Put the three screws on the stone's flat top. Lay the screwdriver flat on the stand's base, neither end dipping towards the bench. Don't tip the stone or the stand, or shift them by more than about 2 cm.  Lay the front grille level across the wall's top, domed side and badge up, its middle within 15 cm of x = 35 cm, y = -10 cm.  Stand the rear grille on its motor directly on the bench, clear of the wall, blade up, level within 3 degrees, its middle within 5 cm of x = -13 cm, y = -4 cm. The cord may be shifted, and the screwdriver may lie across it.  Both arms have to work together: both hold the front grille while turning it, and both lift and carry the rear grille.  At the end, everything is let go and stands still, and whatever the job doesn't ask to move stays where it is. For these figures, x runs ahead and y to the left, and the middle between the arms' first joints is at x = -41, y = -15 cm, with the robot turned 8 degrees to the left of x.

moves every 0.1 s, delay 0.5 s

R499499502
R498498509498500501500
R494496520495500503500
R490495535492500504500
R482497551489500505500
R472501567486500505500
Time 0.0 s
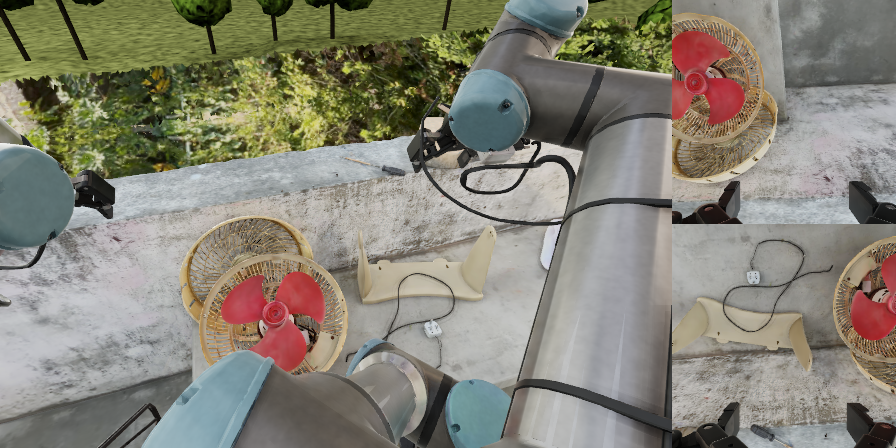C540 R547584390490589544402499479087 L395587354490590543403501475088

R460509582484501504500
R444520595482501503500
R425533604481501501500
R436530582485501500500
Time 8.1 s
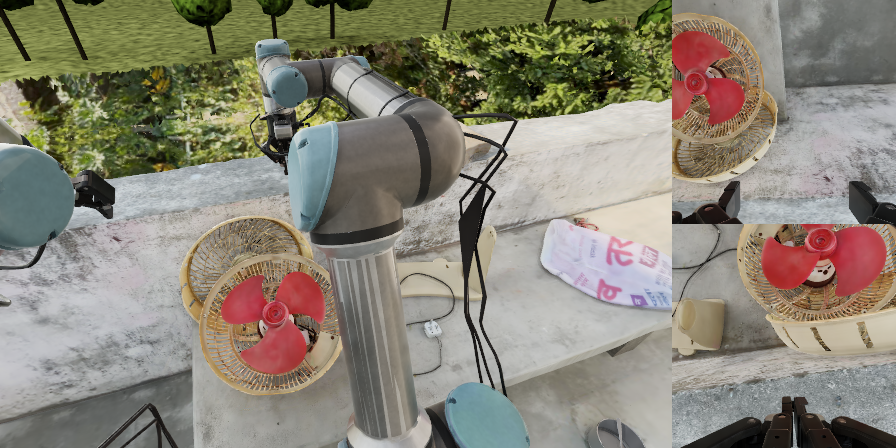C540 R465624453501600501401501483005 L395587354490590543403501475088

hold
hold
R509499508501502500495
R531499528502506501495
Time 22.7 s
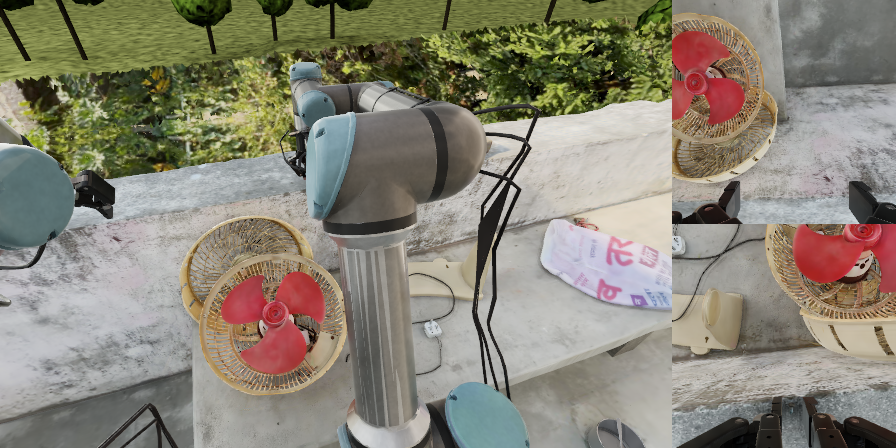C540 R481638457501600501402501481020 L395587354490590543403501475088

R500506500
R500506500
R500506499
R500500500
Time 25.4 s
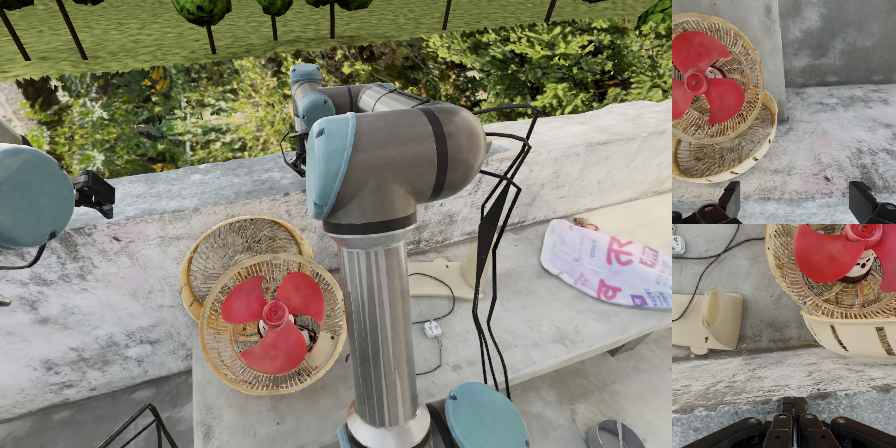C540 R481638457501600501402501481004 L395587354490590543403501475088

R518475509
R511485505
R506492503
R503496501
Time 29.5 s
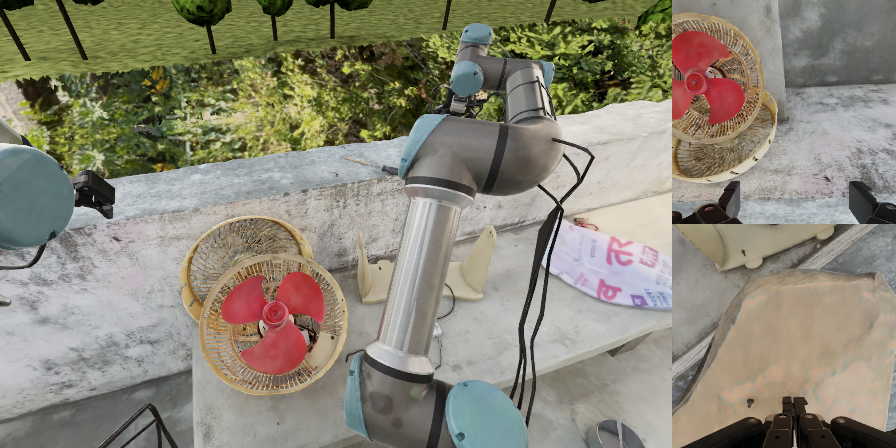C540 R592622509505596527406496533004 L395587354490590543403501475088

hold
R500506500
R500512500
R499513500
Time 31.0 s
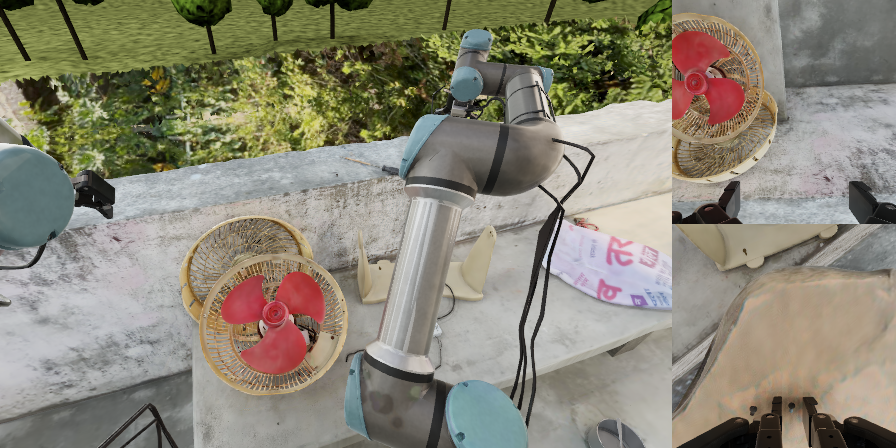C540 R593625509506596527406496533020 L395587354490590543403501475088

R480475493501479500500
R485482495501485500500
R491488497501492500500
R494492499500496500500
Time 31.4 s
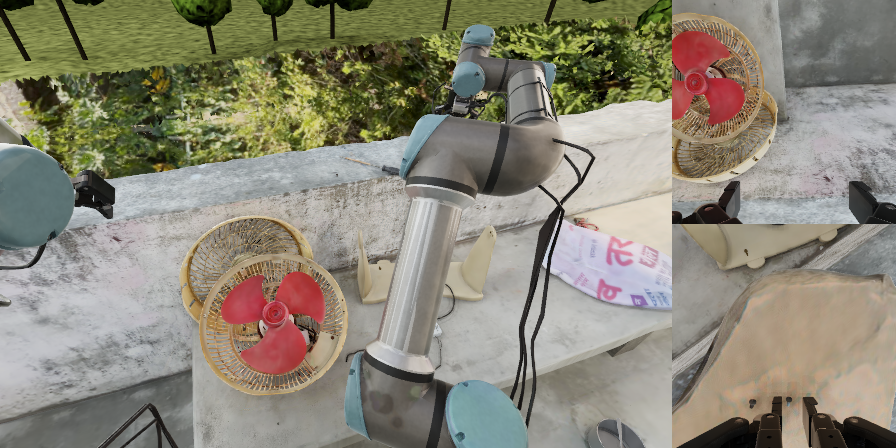C540 R593622509504596527404496528020 L395587354490590543403501475088

R496495499
R497496500
R498497500
R498498500
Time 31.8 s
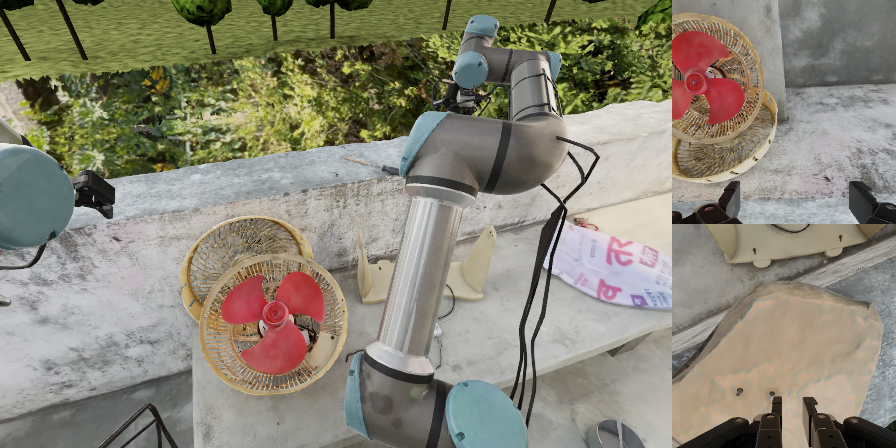C540 R588616507499596527401496510020 L395587354490590543403501475088

R498499500
hold
hold
hold
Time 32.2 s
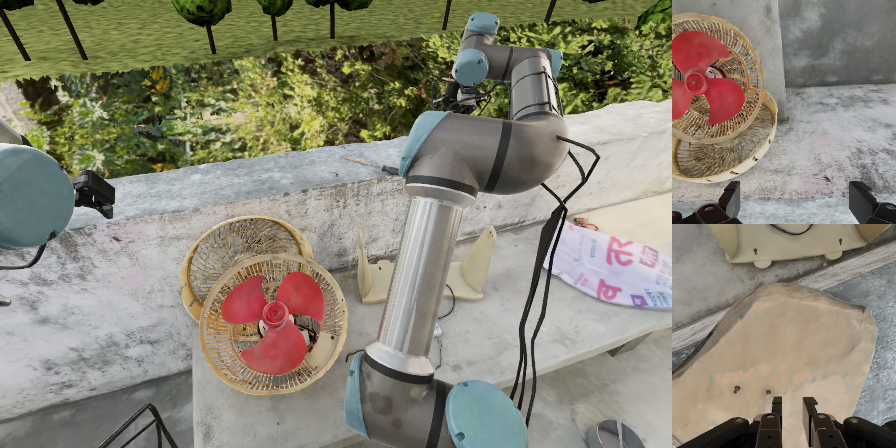C540 R588615507498596527400496508020 L395587354490590543403501475088

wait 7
R479503498499498500500
R423514490494495501500
R350528472488491501500
R360526473488492501500
R389521476490493500500
R357528454487491499500
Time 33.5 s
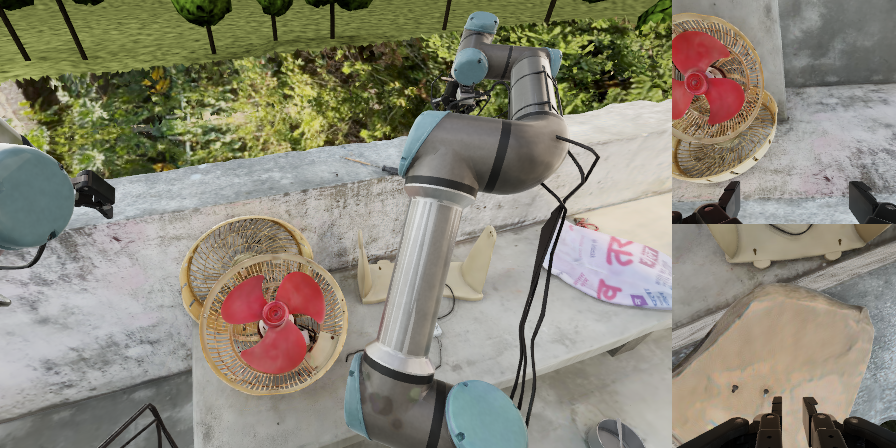C540 R587615507498596527400496507020 L395587354490590543403501475088

R390522462490493499500
R348530434486490497500
R381524445489492498500
R368527428487490496500
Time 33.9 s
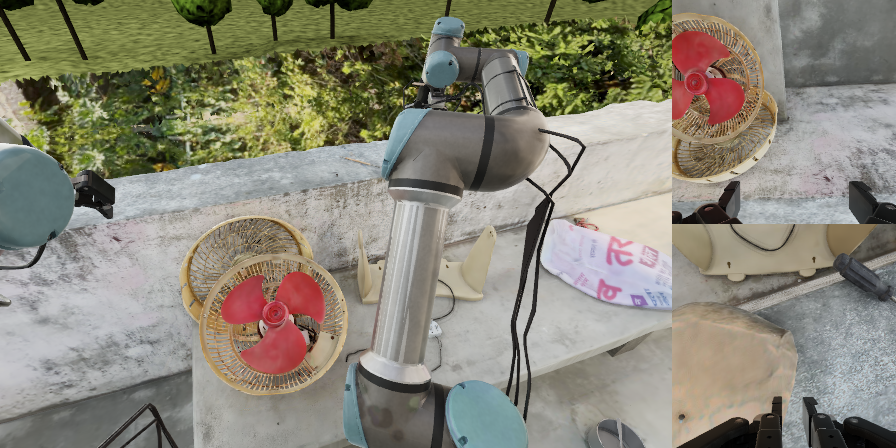C540 R562619502496598520400496502020 L395587354490590543403501475088

R404520444491493497500
R417518446492493497500
R445512462494496497500
R466508475496497498500
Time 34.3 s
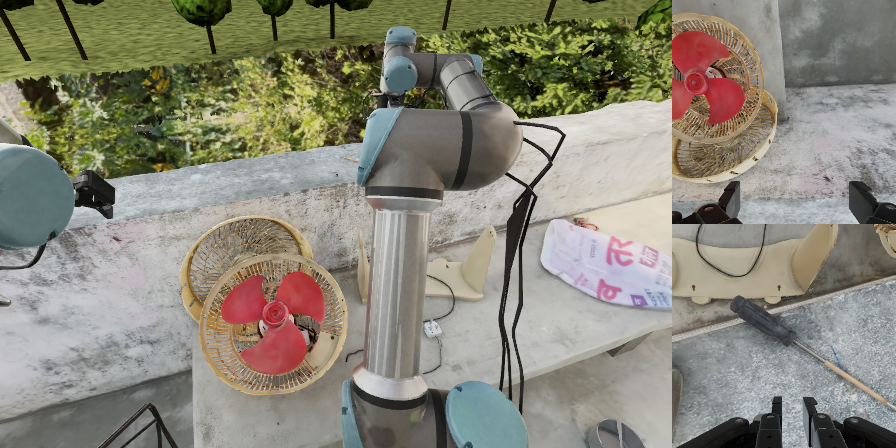C540 R532625491496599511400497496020 L395587354490590543403501475088

R482505486498498499500
R491503493
R496502497
R498501499
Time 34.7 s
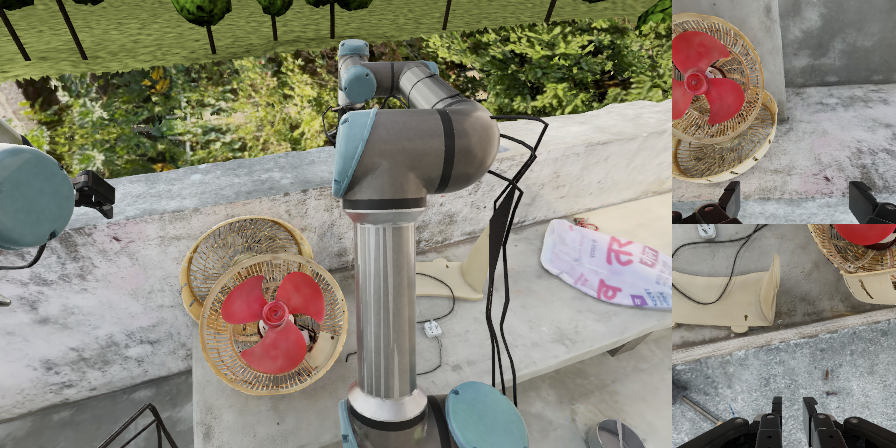C540 R506630476499600503401499489020 L395587354490590543403501475088

hold
hold
hold
hold
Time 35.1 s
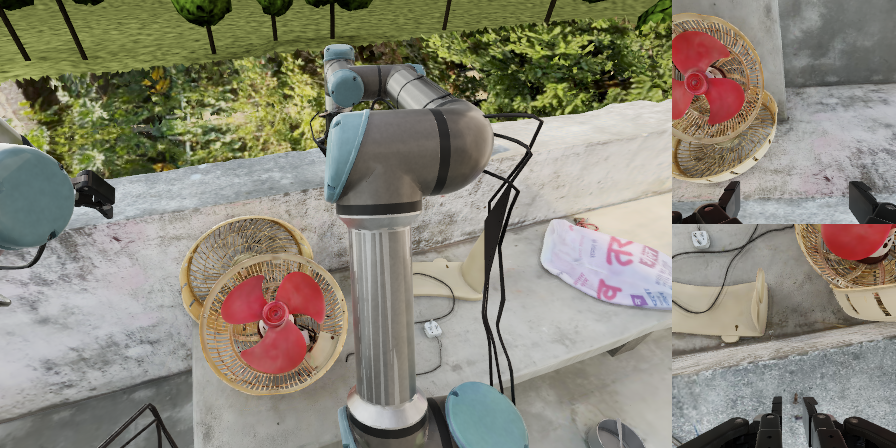C540 R500632471500600500401500487020 L395587354490590543403501475088

R500504499
R500507499
R499509499
R499510499
R499510500
R499510500
R499509500
R499509500
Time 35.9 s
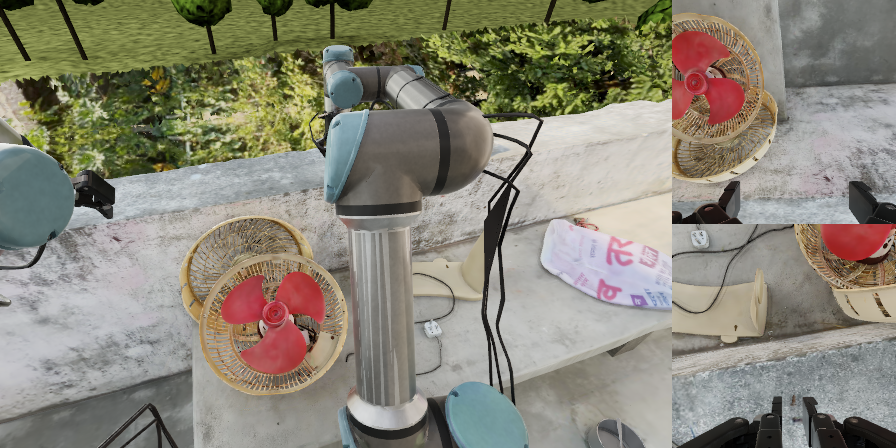C540 R500632471500600500401500487020 L395587354490590543403501475088

R499510500
R500510500
R500510500
R500509500
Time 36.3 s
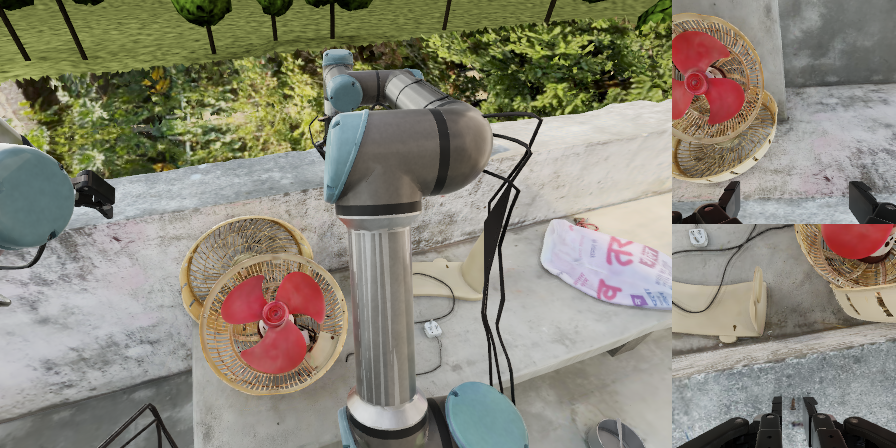C540 R500634471500600500401500487020 L395587354490590543403501475088

R500507500
R500507500
R500506500
R500507500
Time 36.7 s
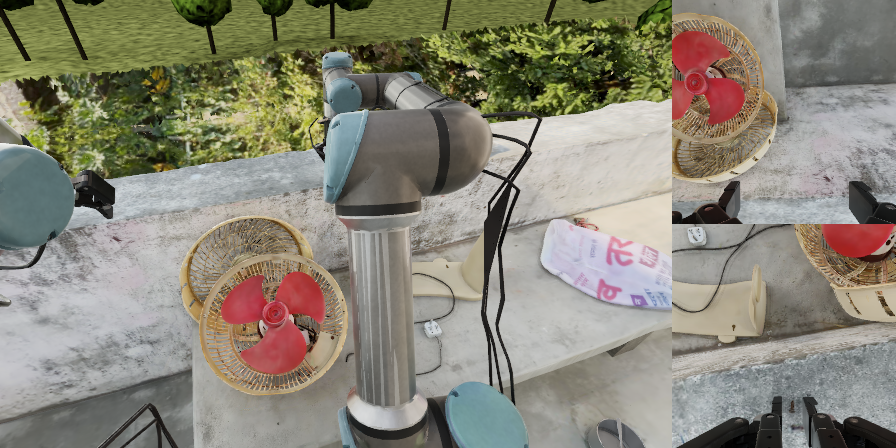C540 R499636471500600501401500487020 L395587354490590543403501475088

R500507500
R500506500
R500506500
R500506500
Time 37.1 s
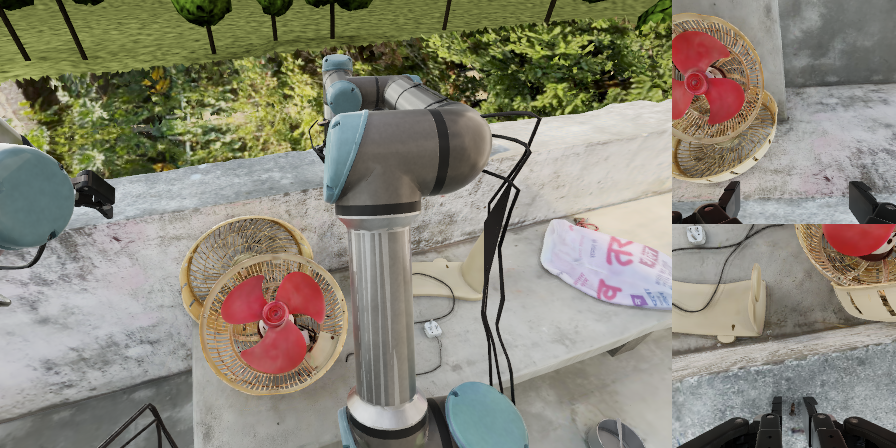C540 R499637471500600501401500487020 L395587354490590543403501475088

R500505500
R500505500
R500506500
R500505500
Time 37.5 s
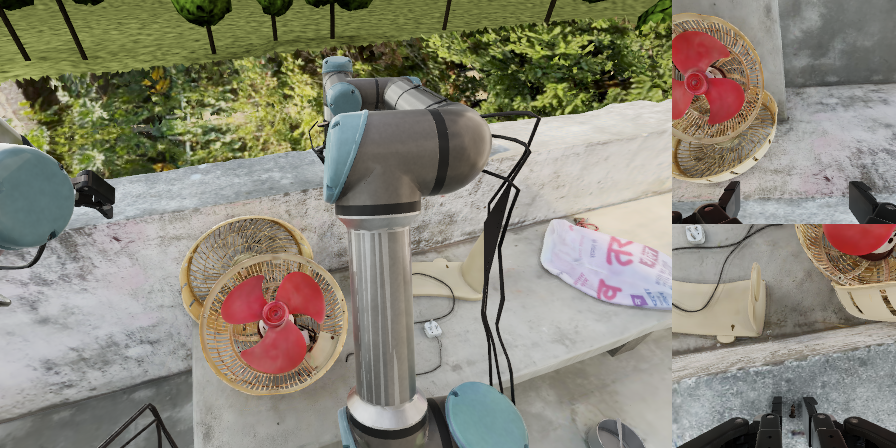C540 R499638471500600501401500487020 L395587354490590543403501475088

R500506500
R500507499
R500500500
hold
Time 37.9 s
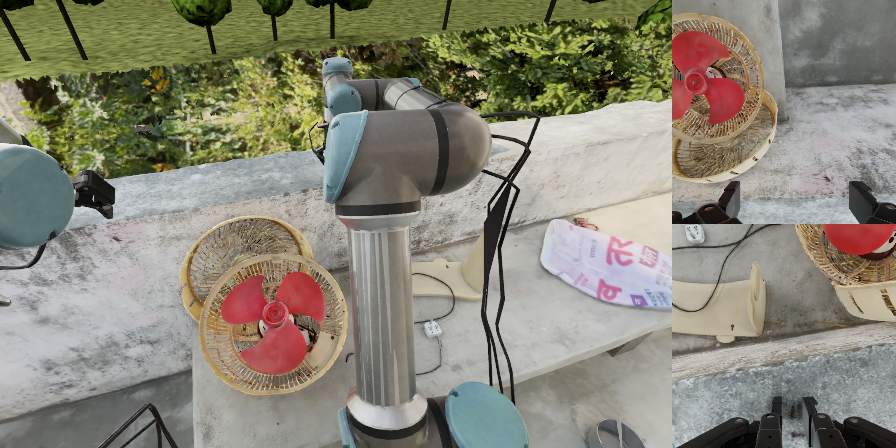C540 R499639471500600501401500487020 L395587354490590543403501475088

R500499500
hold
R500499500500500500480
R500500501500500500480
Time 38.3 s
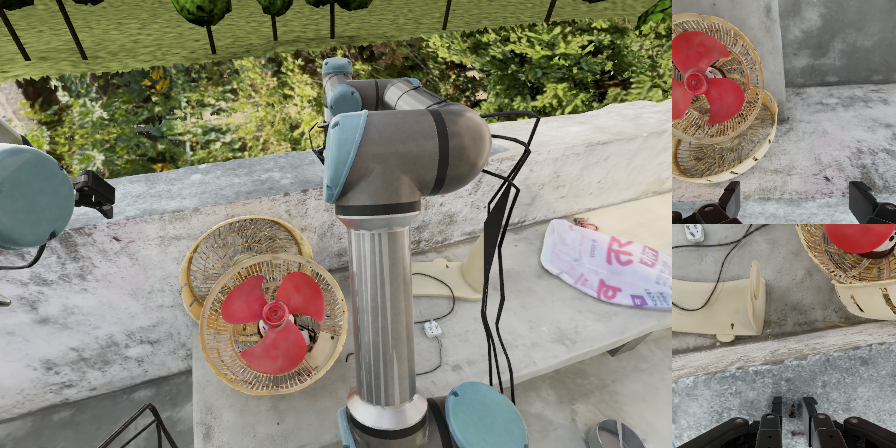C540 R499639471500600501401500487020 L395587354490590543403501475088

R500501500500500500480
hold
R500501500500500500490
hold
hold
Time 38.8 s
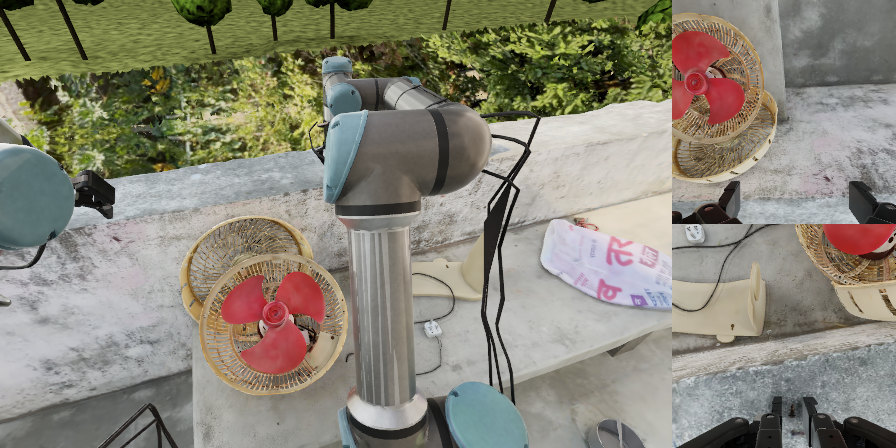C540 R499638471500600501401500486020 L395587354490590543403501475088

hold
hold
hold
hold
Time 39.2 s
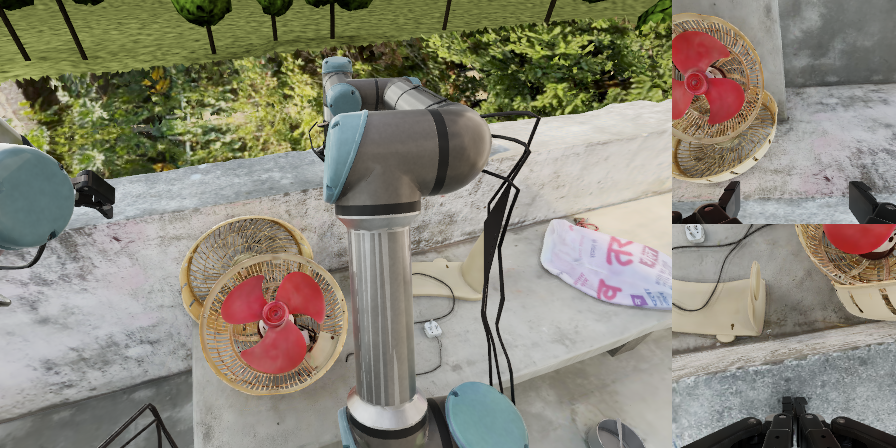C540 R499638471500600501401500486004 L395587354490590543403501475088

hold
R500494500
R500487500
R505474502
R510462504
R520456508
R529453512
R525463510
R519475508
R512487505
R507495503
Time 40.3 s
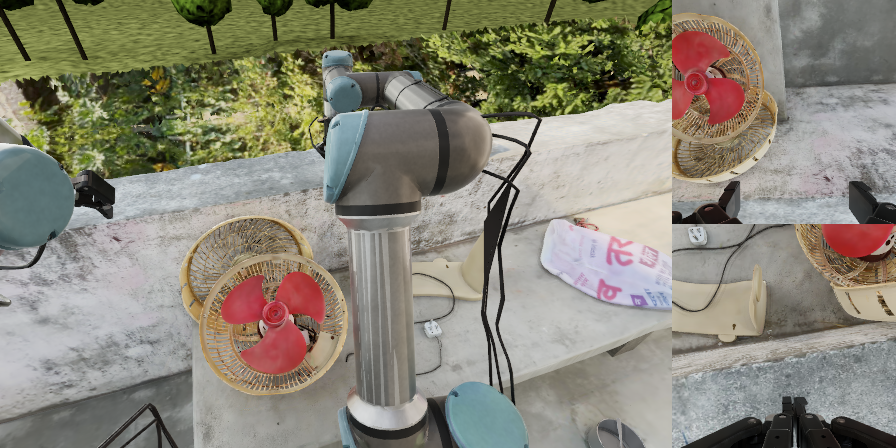C540 R500634472500600501401500486004 L395587354490590543403501475088

R504498501
R502500501
hold
hold
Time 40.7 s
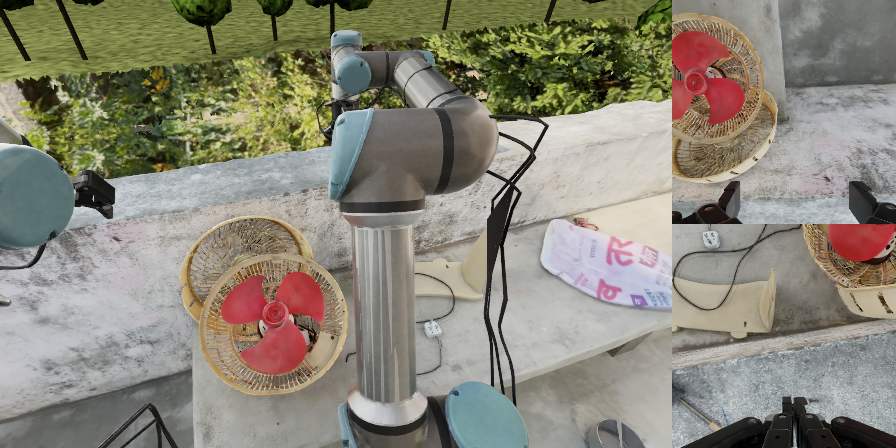C540 R505624474500600501401500486004 L395587354490590543403501475088

hold
hold
hold
hold
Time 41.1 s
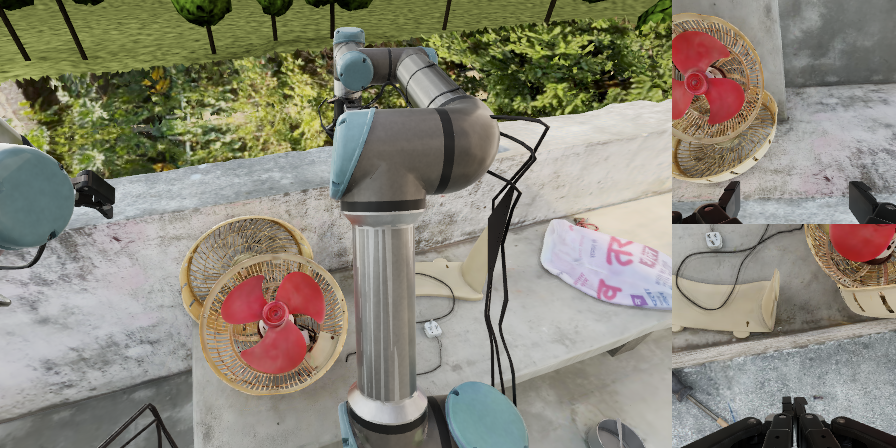C540 R506623475500600501401500486004 L395587354490590543403501475088

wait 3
R509500507501499500496
R534499524504497500496
R572499548508494500496
R615497570513491500496
R603498561511492500496
R632497568514490498496
R601497549510492498496
R627496552512491495496
R598497537509493496496
R619496538511492494496
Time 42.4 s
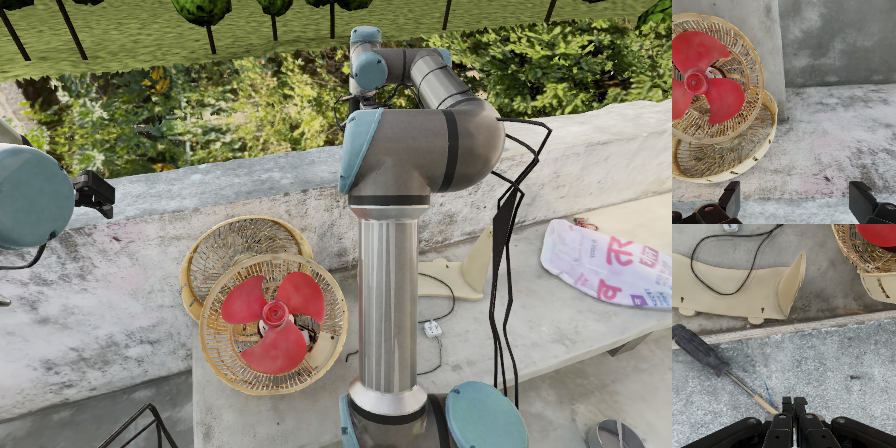C540 R520623485499600506402500483004 L395587354490590543403501475088

R623496533511492493496
R599497525508493495496
R583497518507494495496
R553498511504496497496
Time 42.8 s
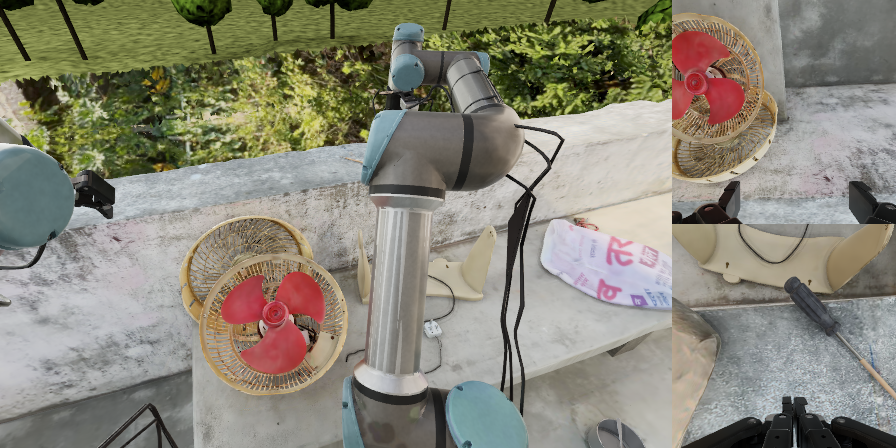C540 R547622500500599516403504476004 L395587354490590543403501475088

R532499506503498498496
R517499503
R508499501
R503500501
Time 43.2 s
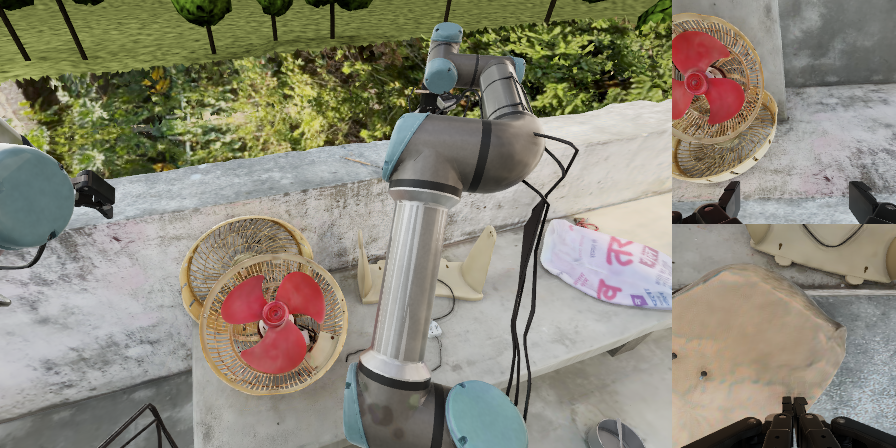C540 R574622509503597524405510470004 L395587354490590543403501475088

hold
hold
hold
R500505500
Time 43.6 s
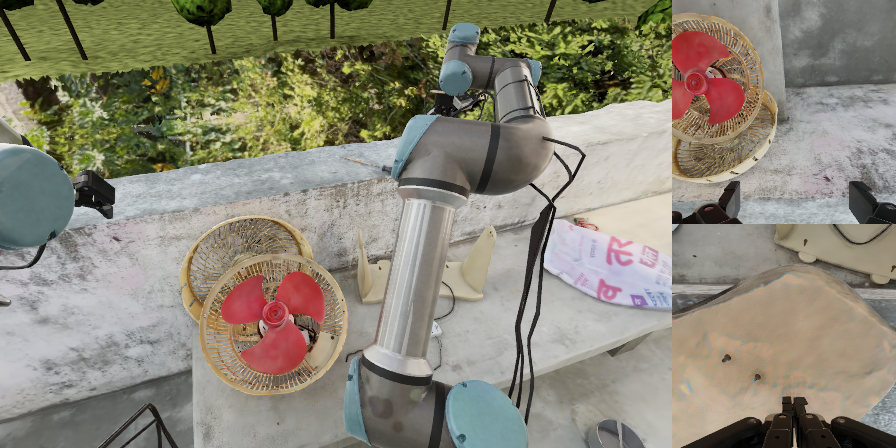C540 R584621511504596527406513468004 L395587354490590543403501475088

R500510500
R500511500
R500510500
R500506499500500500516
R500502499500500500516
R500498499500500500516
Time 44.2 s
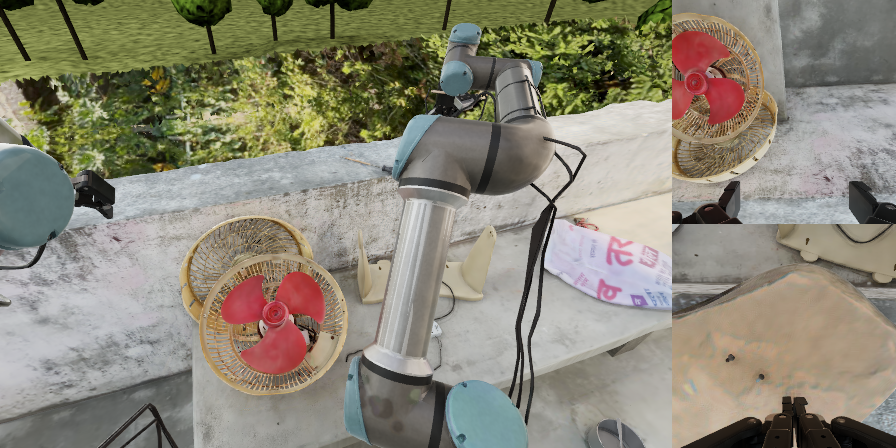C540 R584622511504596528406513468004 L395587354490590543403501475088

R500495500500500500516
R499491499499500500510
R500500500500500500500
R500500500
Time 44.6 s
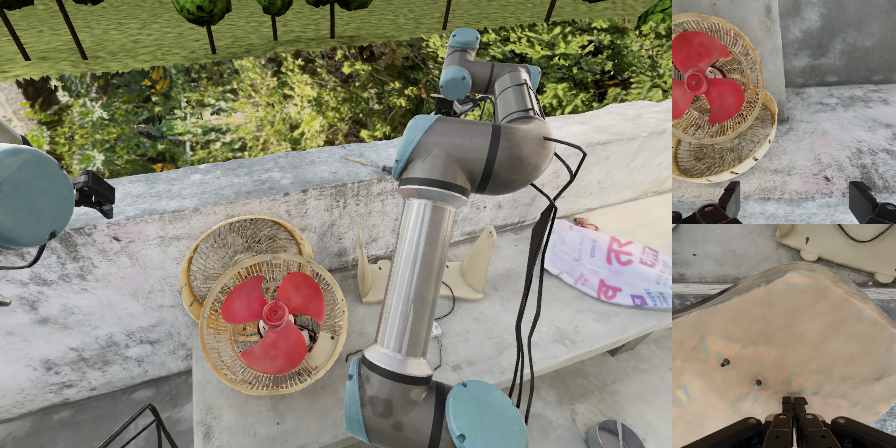C540 R584624511504596527406513468004 L395587354490590543403501475088

R500502500
R500502500
hold
hold
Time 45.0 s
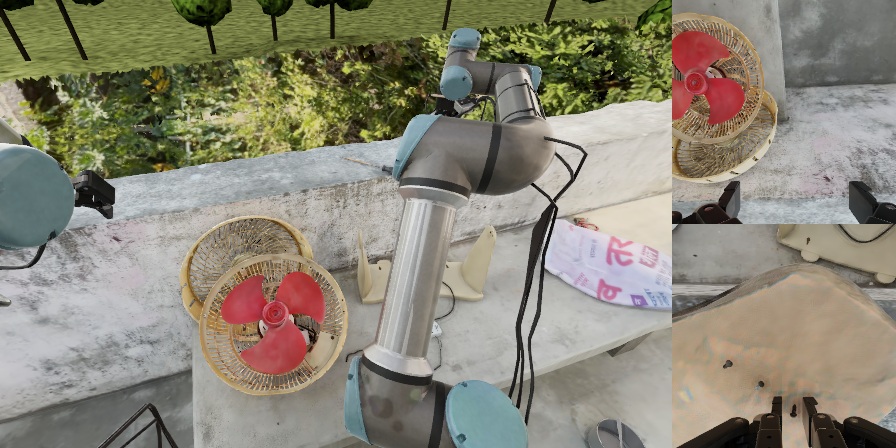C540 R585624511504596527406513469020 L395587354490590543403501475088

R498499500500500500480
R497498500500500500480
R497500499500500500480
R497501499
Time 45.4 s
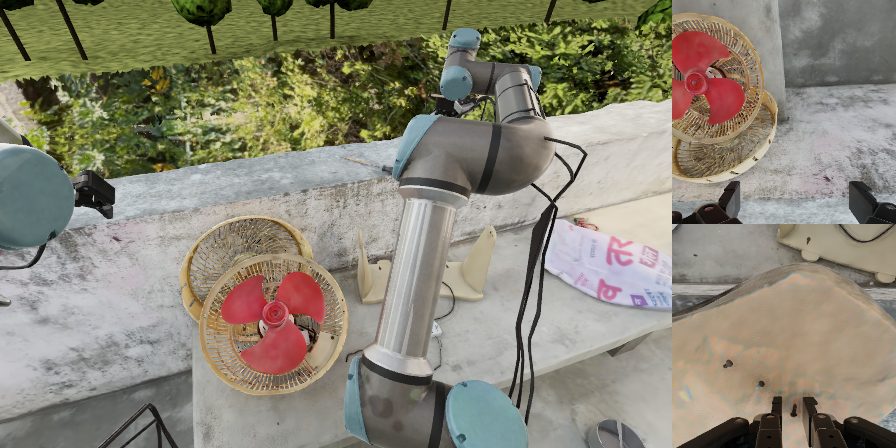C540 R585624511504596528406513469020 L395587354490590543403501475088

R498500499500500500510
R498499499500500500520
R498497499500500500520
R499496499500500500520
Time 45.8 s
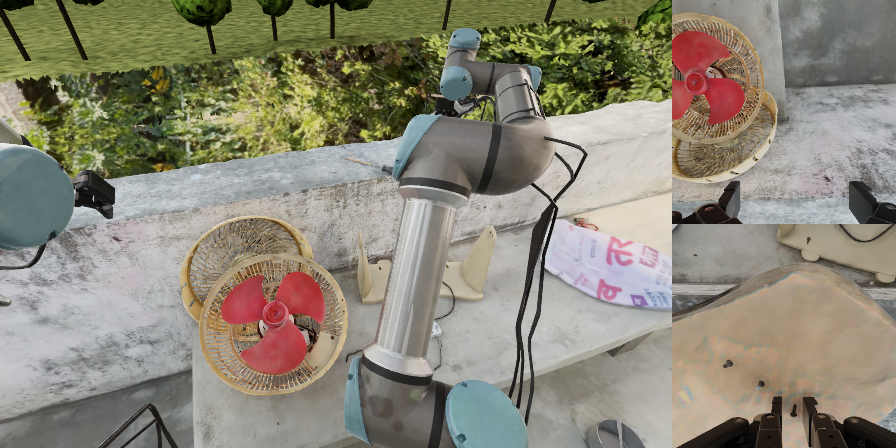C540 R585624511504596528406513469015 L395587354490590543403501475088

R498491499500500500510
R500500500
hold
hold
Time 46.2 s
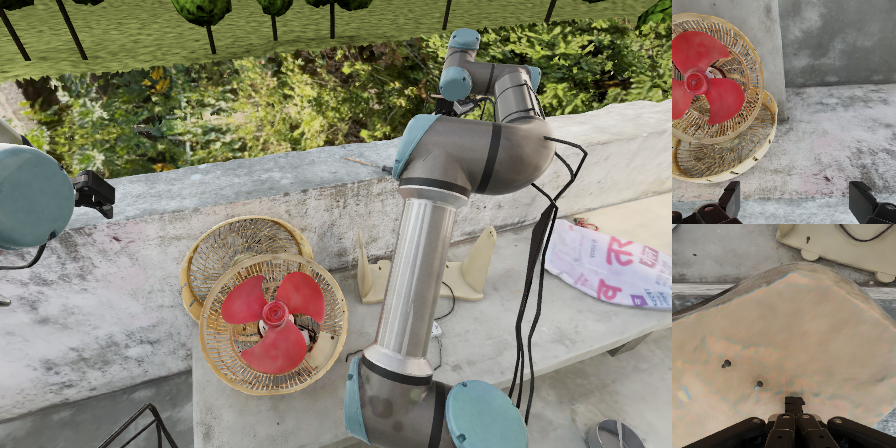C540 R585624511504596528406513469005 L395587354490590543403501475088

hold
hold
hold
hold
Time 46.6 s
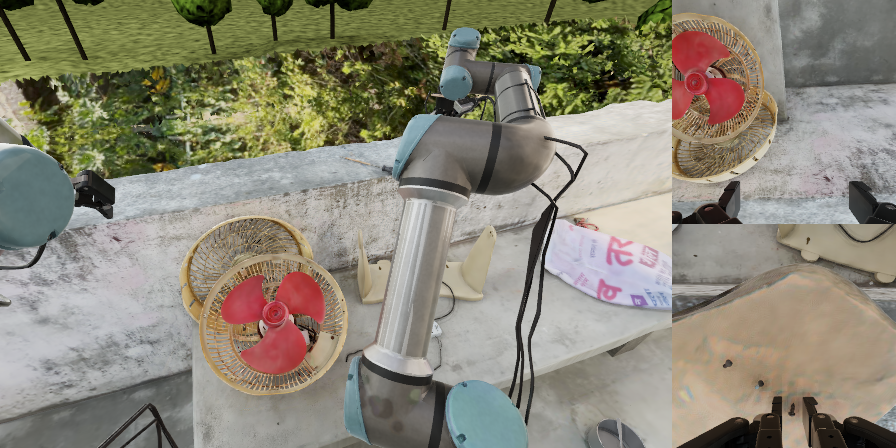C540 R585624511504596528406513469020 L395587354490590543403501475088

hold
hold
R500494499
R499488499
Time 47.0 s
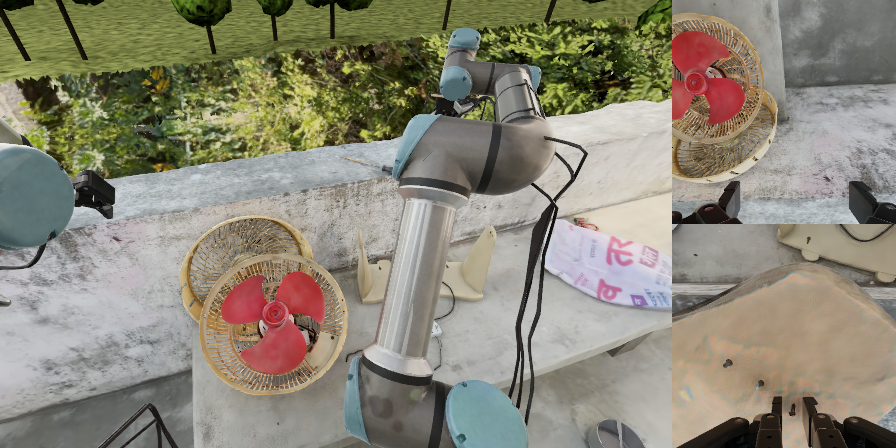C540 R585624511504596528406513469020 L395587354490590543403501475088

R495480496500492500522
R491472494500484500522
R485470489500478500522
R480467485501474500522
R483473487501479500512
R488481490501485500500
R493488494500491500500
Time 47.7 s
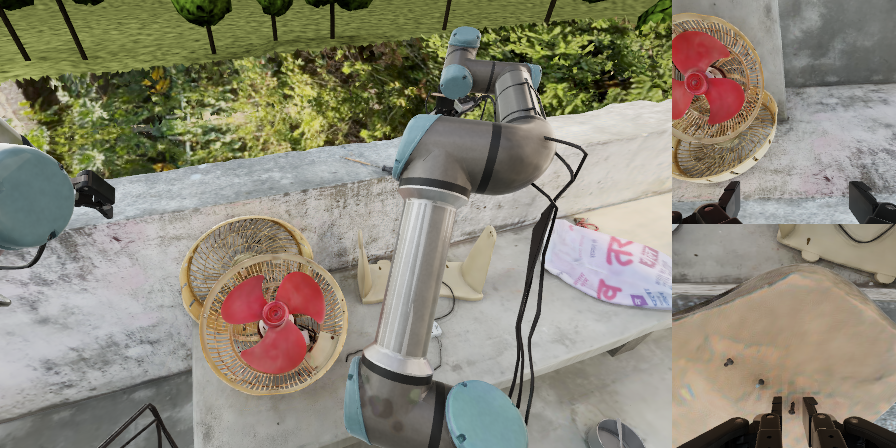C540 R585623511504596528406513467020 L395587354490590543403501475088

R496492497500496500500
R498494498
R499494499
R499495499
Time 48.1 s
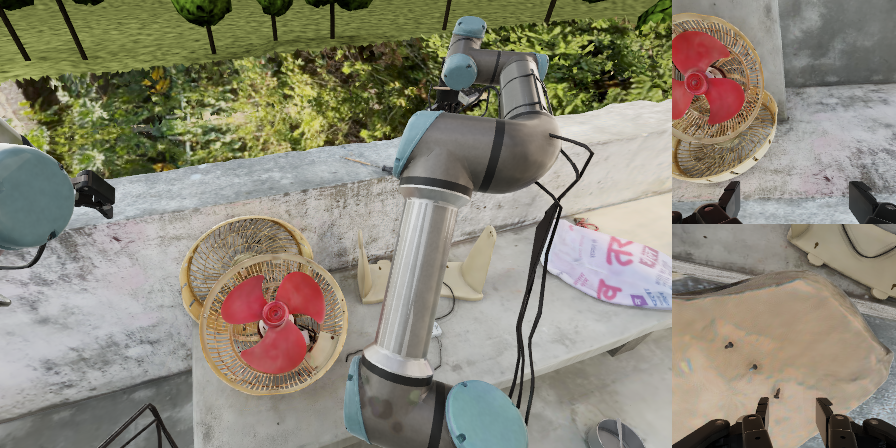C540 R581617508498596528414513450042 L395587354490590543403501475088

R499495500
R499495500
R499495500
R499495500
